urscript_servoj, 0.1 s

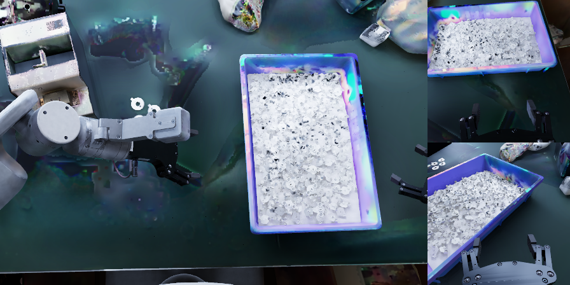R joints -35 35 39 -83 23 -8 78, 274 -426 110, 63 64 -43, 71 -70 -1, 71. L joints -21 42 44 -112 -17 34 -52, 297 -9 145, -2 -78 -63, -100 -2 6, 71. Camera 152 2 899, 21 -7 -97, -3 -100 6
servoj([-0.6070, 0.6176, 0.6825, -1.4410, 0.4084, -0.1426, 1.3662]) # right
rq_move(0) # right
servoj([-0.3602, 0.7383, 0.7758, -1.9606, -0.3004, 0.5959, -0.9082]) # left
rq_move(0) # left

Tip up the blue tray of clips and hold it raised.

servoj([-0.6636, 0.7145, 0.5950, -1.3126, 0.5133, -0.3083, 1.3928]) # right
servoj([-0.2912, 0.6284, 0.8761, -2.0420, -0.2281, 0.6909, -0.7767]) # left
